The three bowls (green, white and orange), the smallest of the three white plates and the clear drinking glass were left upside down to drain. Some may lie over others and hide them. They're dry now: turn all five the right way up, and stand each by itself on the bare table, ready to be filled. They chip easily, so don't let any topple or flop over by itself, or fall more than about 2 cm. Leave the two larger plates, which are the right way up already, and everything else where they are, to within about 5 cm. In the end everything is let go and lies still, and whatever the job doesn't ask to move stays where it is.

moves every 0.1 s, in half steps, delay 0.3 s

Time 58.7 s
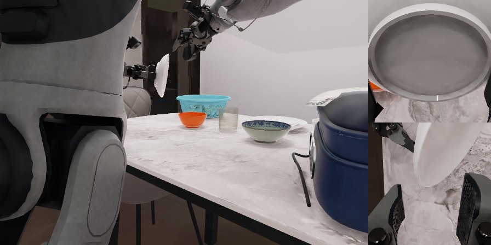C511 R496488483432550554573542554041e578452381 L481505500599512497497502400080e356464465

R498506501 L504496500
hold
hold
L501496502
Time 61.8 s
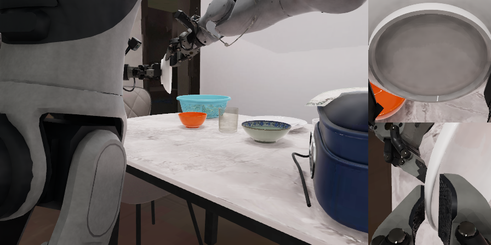C511 R487493489429545554570545555009e575458388 L485503500600500499499500400082e360470463

R497498499 L498506504
R497498499 L498504501
hold
L491502501
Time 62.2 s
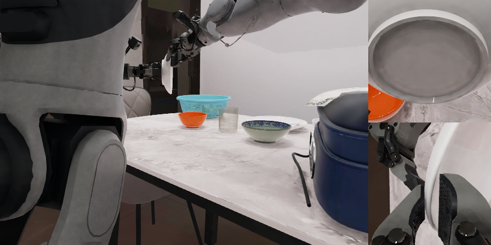C511 R488494489429545555571545554009e575458388 L485502500600499499499500400101e360470463

L483502503
R495504503501498494491 L464500506
R493510507504496491491 L449500508
R487522513507492481491 L429502514
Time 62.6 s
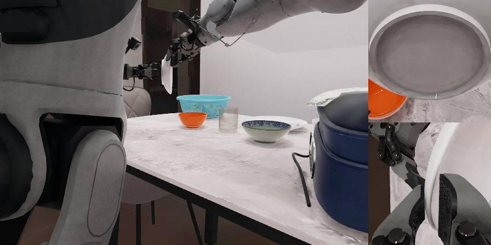C511 R487494489429545554571545554009e575458389 L484503500600500499499501400101e359469463

R481534519511490472491 L415502515
R470544528515484460491 L406504519
R463552532520480452491 L403504518
R460556534522478449491 L403504518
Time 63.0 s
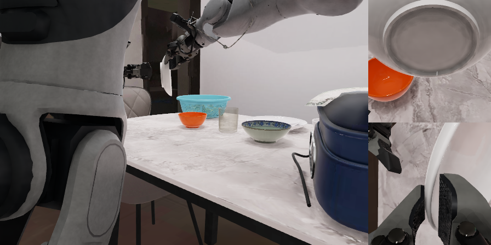C511 R486497491432550554573536559009e574459393 L472502502600500499499501400101e353465461

R457560534521478447491 L404506520
R457558536521478447491 L404506520
R457558536522478449491e444512573 L404504520
R458558538522478449491e437514570 L412504517
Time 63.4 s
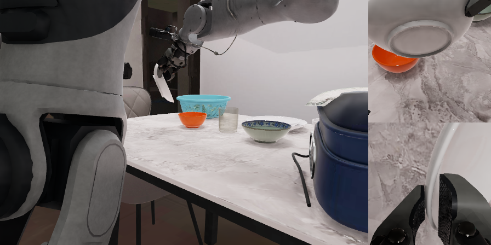C511 R480509497445565553570500571009e568460406 L453502506600500499499501400101e345458458

R456562535519480448491 L422504515
R456562532521478447491 L441504511
R457558536523478446491 L455504507
R463560532520480450491 L476504503
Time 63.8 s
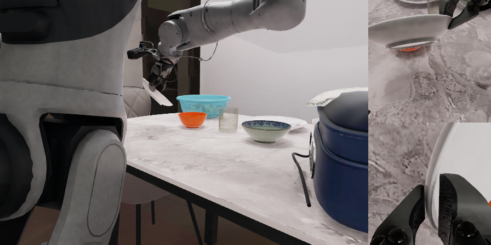C511 R472522505464573558551464578009e557462420 L434502509600500499499501400101e341454456

R466560528520480452491 L491504501
R478564521519484458491
R482566516514486463491e430530513
R491564508509490473491e447532502
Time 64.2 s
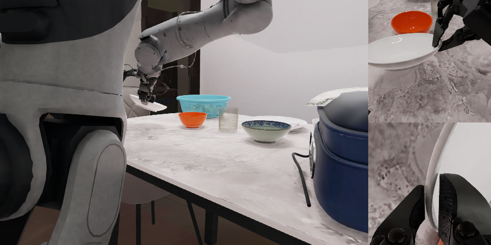C511 R465534511482574565521438576009e541463432 L427503511600500499499501400101e340452456

R496558500507494481491
R502540499505498490491
R500528500503498493491
R502514503
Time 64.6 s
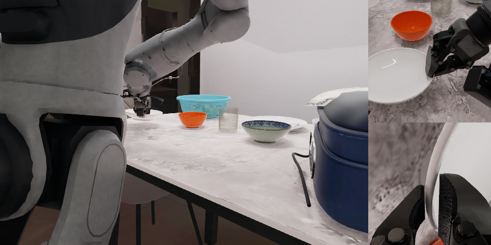C511 R462547514493571570499429571009e529467435 L427503511600500499499501400101e340452456

R504508502
R502502503502502499517
R502500503502502499517
R503498501502500499514
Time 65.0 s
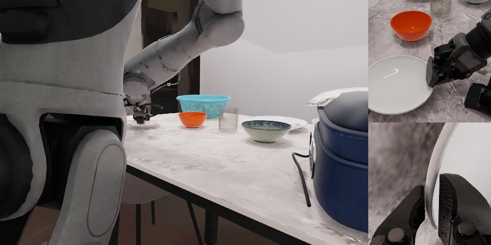C511 R462552514495570571494428570009e525469435 L427503511600500499499500400101e340452456

R506500501
R506500501
R504500502
R504500502
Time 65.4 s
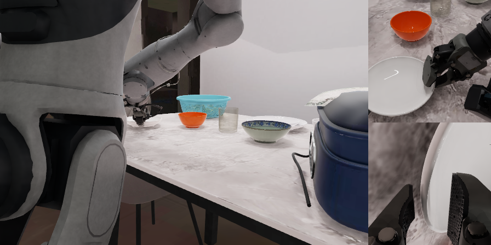C511 R462552514495570572494428569025e525469435 L427503511600500499499500400101e340452456

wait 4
R501494494
R503488489
R500472477
R500456469
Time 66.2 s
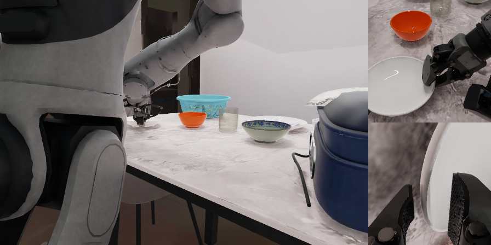C511 R462552514495569572494428569026e526469435 L427503511600500499499500400101e340452456

R499432468
R500414469
R499412479
R498418489e529476498
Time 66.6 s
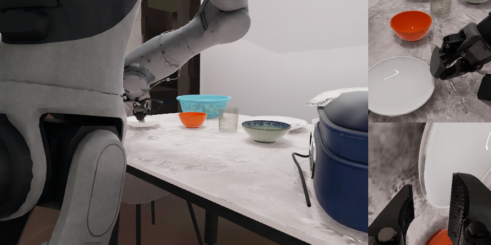C511 R463545509496569572494428569026e530466435 L427503511600500499499500400101e340452456

R498440497e520488497
R497460499
R499482498
R497494499
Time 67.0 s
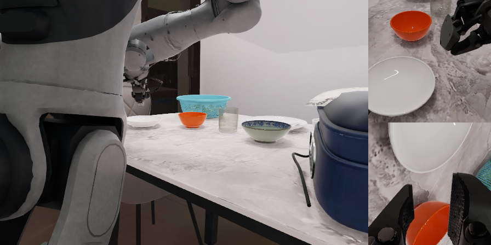C511 R463530505496569572494428569026e536461435 L427503511600500499499500400101e340452456

hold
hold
R499500498498500501540
R499500498498500501540
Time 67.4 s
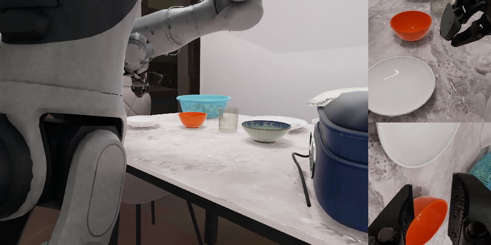C511 R463526505495569572494428569026e537460435 L427503511600500499499500400101e340452456

R499500498500500500540
R499500498500500500540
R499500498500500500530
R499500498500500500515
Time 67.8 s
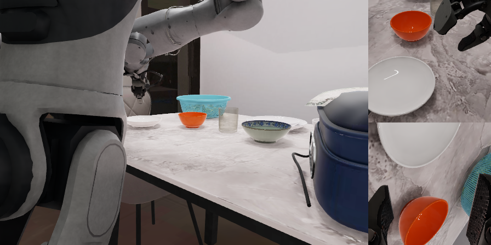C511 R463526505495569572495428569064e537460435 L427503511600500499499500400101e340452456

hold
hold
hold
hold
